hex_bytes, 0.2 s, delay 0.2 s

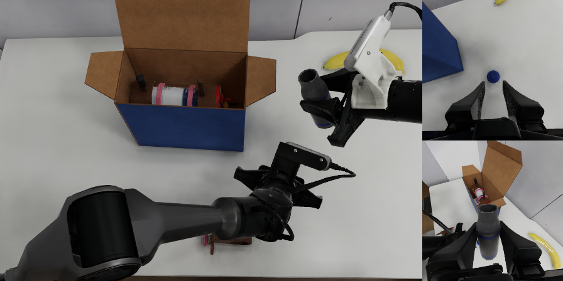R 136 571 323, -72 56 41, 50 0 87, 40. L 98 782 255, 20 82 53, 93 2 -37, 36. Camera 851, -5 92 40, 100 5 0

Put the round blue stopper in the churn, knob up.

8008008007FA7FD7FEB50804806866800800800A25
